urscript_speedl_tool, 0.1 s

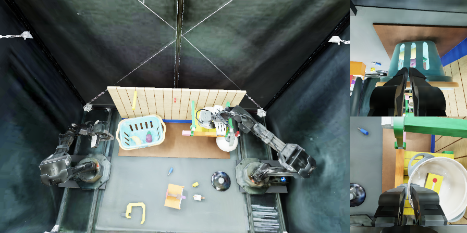R 211 974 419, -34 94 8, -1 -9 100, 2. L -341 1115 402, 76 65 2, -3 1 100, 0. Camera 1228, 2 90 44, 100 -2 0

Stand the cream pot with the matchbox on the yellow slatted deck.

speedl(in_tool([-0.005, 0.003, 0.013, 0.00, 0.00, 0.00]), a=5) # right
rq_move(255) # right
speedl(in_tool([0.000, 0.000, 0.000, 0.00, 0.00, 0.00]), a=5) # left
rq_move(255) # left
